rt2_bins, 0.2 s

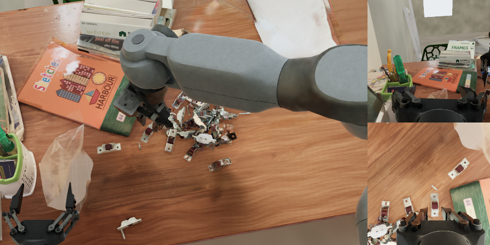R 554 14 36, 3 4 -100, 66 75 5, 30. L 416 226 146, 95 -12 -27, -14 -99 -4, 89. Camera 117 11 1006, 41 -7 -91, -17 -98 0

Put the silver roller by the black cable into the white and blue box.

0 128 129 117 128 128 128 180 128 128 128 128 128 128 0
